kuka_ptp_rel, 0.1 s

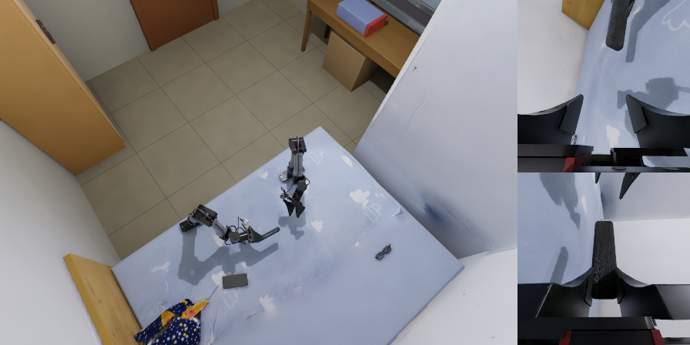R joints 34 113 43 62 -43 -91, 349 -53 145, 21 97 -9, 9 8 99, 36. L joints -21 77 20 45 34 61, 319 204 154, 56 -81 -16, -55 -22 -81, 87. Camera 731 -286 2039, -38 21 -90, 48 88 0

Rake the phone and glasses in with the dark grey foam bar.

R: PTP_REL {A1 -0.02, A2 -0.11, A3 0.01, A4 -0.36, A5 0.07, A6 0.14}
R: GRIP(0.0)
L: PTP_REL {A1 -0.34, A2 6.67, A3 2.51, A4 4.33, A5 4.60, A6 4.64}
